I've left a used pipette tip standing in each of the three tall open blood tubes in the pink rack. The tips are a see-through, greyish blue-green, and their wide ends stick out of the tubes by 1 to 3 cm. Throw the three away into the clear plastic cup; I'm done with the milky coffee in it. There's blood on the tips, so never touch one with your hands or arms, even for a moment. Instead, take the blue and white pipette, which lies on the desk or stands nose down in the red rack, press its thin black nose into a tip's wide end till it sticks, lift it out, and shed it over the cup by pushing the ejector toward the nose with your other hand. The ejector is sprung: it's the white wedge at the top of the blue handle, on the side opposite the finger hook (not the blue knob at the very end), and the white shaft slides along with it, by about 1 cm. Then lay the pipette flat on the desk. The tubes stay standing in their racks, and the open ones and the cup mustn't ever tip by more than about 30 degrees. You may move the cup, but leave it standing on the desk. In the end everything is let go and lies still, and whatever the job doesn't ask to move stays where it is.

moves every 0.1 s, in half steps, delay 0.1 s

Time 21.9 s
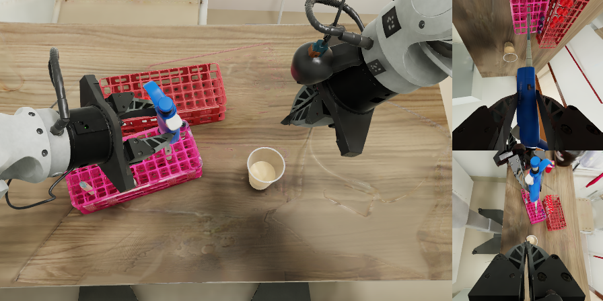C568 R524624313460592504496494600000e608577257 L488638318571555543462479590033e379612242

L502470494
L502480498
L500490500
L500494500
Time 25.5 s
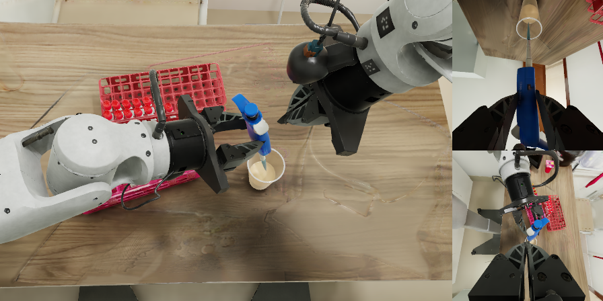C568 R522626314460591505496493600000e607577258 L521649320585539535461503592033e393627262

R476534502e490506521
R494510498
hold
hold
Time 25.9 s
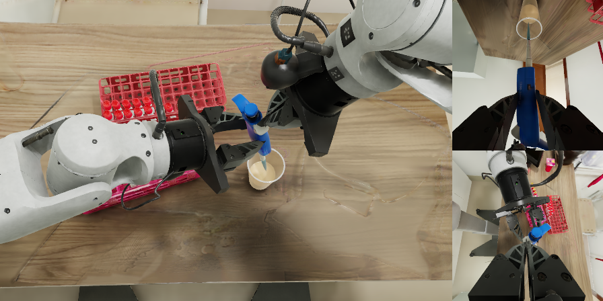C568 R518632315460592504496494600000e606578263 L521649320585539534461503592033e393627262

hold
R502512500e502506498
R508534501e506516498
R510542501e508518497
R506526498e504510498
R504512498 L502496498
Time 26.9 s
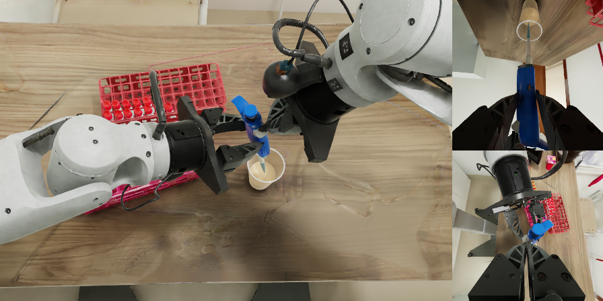C568 R519637316460591504496493600000e607580262 L521650320585539534461503592033e393627262

hold
hold
hold
hold
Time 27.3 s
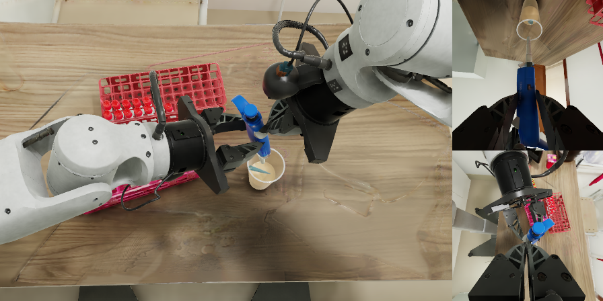C568 R519637316460591504496493600000e607580262 L521650320585540534461503592033e393627262

hold
hold
R512472497e503492488
R533420488e508478469
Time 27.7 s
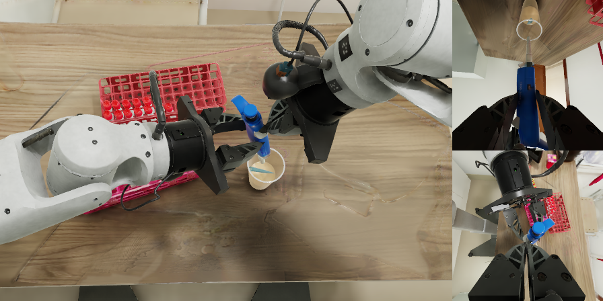C568 R520636315460592503496495600000e607579261 L521649320586539534462503592033e393627262

R537402489e511474463
R518438497e506486478 L498506500
R504480500 L498506500
R500494500 L500506500
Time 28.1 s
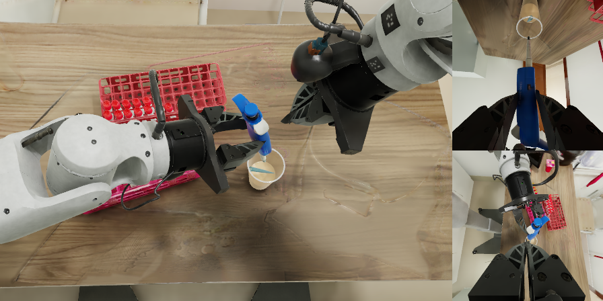C568 R524625313460592504496494600000e608577257 L521649320586539534462503592033e393627262

R500494500 L500504500
R500494500
R500494500
R500496500
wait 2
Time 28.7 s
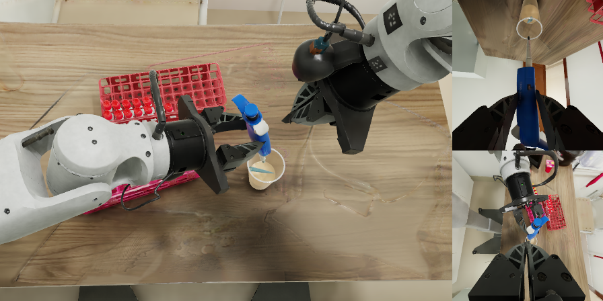C568 R524624313460592504496494600000e608577257 L521649320585539534462503592033e393626262

hold
Le498498500
L500496496504506500490e496488504
L499490492506514500490e494476506
L493488489508520503490e489464507
L487488489512524505490e487452509
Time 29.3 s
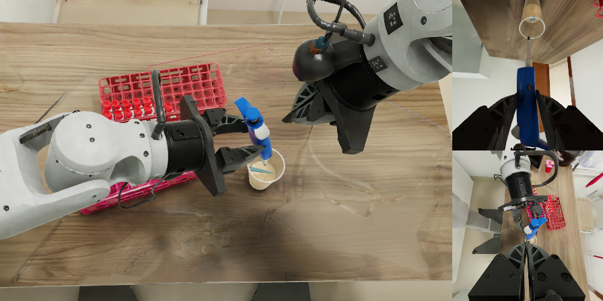C568 R524624313460592504496494600000e608577257 L521648318588538527470501596033e392622263

L479486486513526509490e485442507
L467486486515530511490e484436505
L455486485515534511490e482432499
L439490486515534515490e482430493
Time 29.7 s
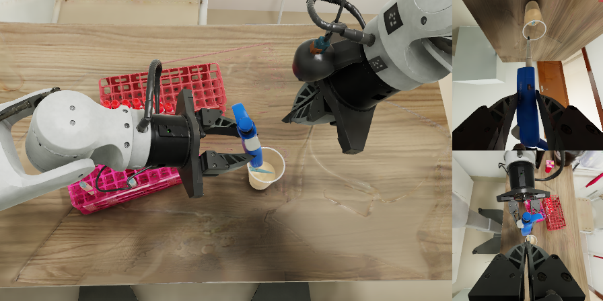C568 R524624313460592504496494600000e608577257 L516647312590542509494491599033e389611263

L427490485515532517490e481432485
L415490484515532519490e482434479
L405492485513530521490e484440475
L399492487512528523490e484446471
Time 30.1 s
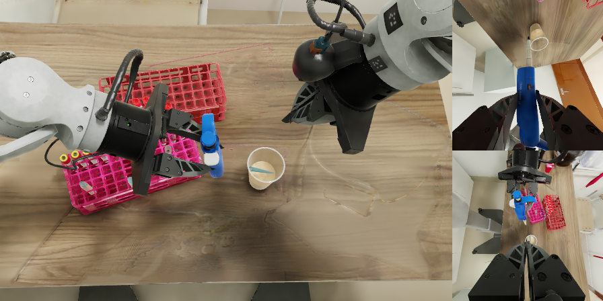C568 R524624313460592504496494600000e608577257 L499646307584554491520484597033e386599260

L399490487511526521490e486452471
L403490489509522521490e488460471
L409492489507518519490e490468471
L424490490505514514490e492476475
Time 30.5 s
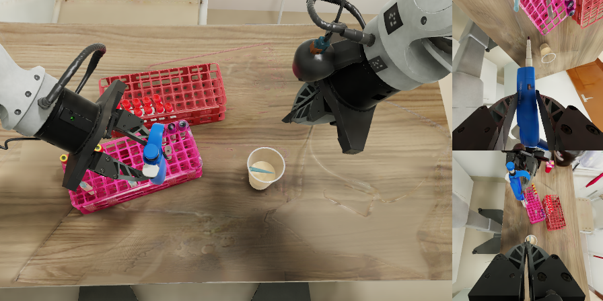C568 R524624313460592504496494600000e608577257 L480645303572566480540484590033e384591255

L442492494503508512490e493482481
L466494498504506506490e497490488
L486496501e498496496
L494498502
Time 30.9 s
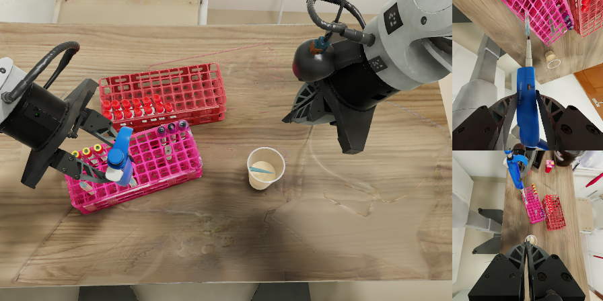C568 R524624313460592504496494600000e608577257 L472645302568570478545485588033e383588252

hold
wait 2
L498504500
L498506500
L500508500
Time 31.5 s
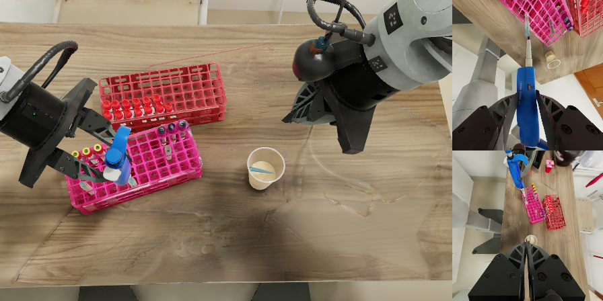C568 R524624313460592504496494600000e608577257 L472645302568570477545484588033e383588252

L500510500
L500510500
L500510500
L500508500
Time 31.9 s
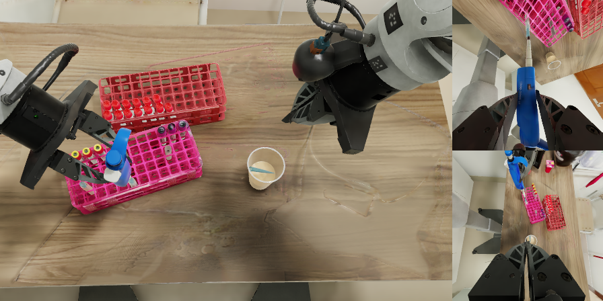C568 R524624313460592504496494600000e608577257 L472646302568570478545484588033e383589252

L500506498
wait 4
L502502498
hold
hold
hold
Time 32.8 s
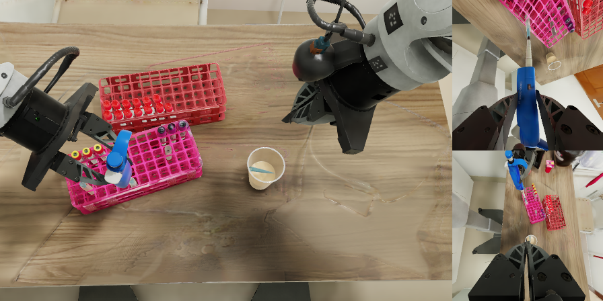C568 R524624313460592504496494600000e608577257 L472647302568570478545484588033e383589252

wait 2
L500502500
L500504500
L500504500
L500506500
L500508500
L500506500
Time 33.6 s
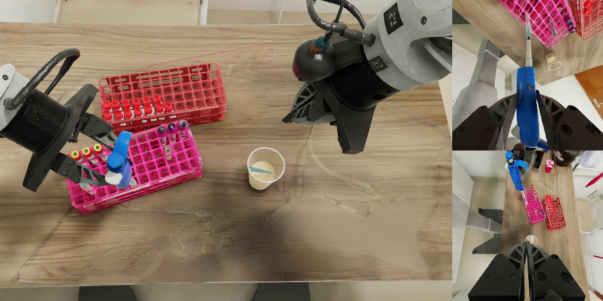C568 R524624313460592504496494600000e608577257 L472648302568570478545484588033e383589252

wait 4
L500502500
L500506502
L500508502
L498508502
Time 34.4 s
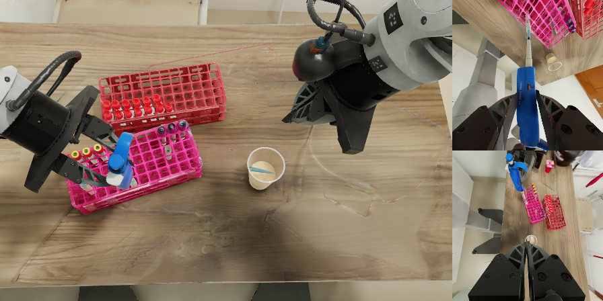C568 R524624313460592504496494600000e608577257 L472649302568570478545484588033e383589253

L498510502
L498510502
L498504500
L498504500
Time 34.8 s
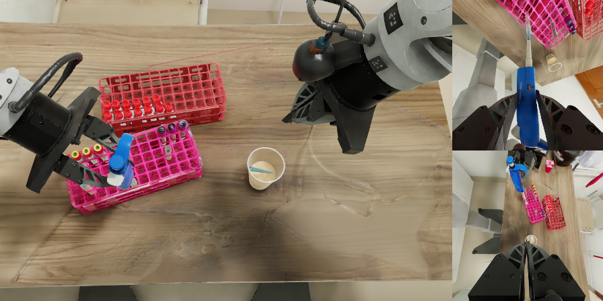C568 R524624313460592504496494600000e608577257 L472650302568570478545484588033e383589253

L498492498
L500480496
L500470494
L502464496
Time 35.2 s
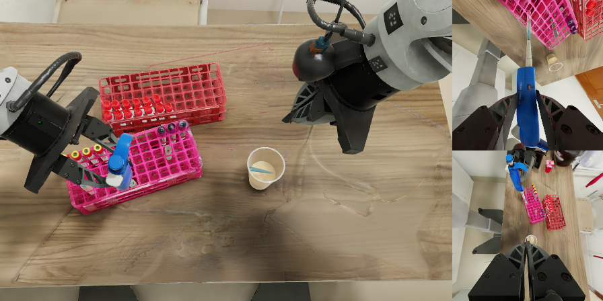C568 R524624313460592504496494600000e608577257 L472648301568570477545485588033e383589252

L502464496
L502470496
L502470496
L502468494
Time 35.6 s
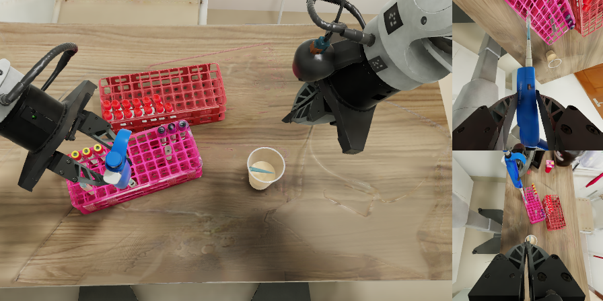C568 R524624313460592504496494600000e608577257 L472643300568570477545485588033e382588251

L502464494
L502466494
L502466496
L500470496e500482494
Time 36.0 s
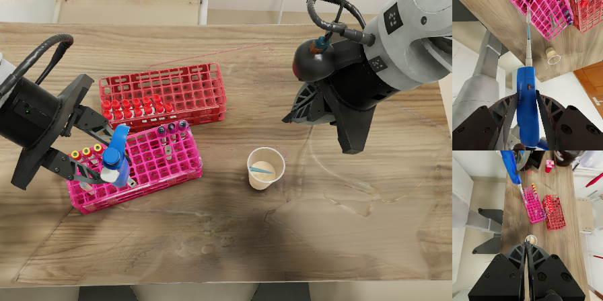C568 R524624313460592504496494600000e608577257 L473637299568570477545485588033e382587250

L500480498e500484494
L500490500
L502496500
hold
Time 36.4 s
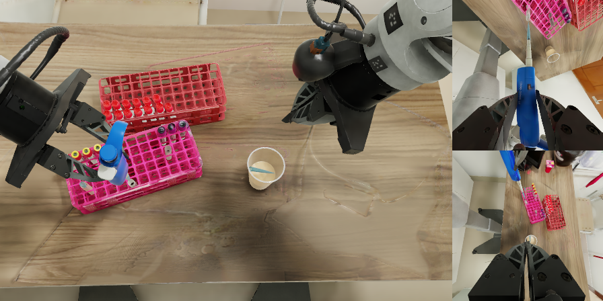C568 R524624313460592504496494600000e608577257 L473634299568570478545485588033e382585249

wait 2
L504498500500498500490e500500500
L518498505498496496490e502502504
L535496511499492490490e503506510
L551498514499488488490e503512514
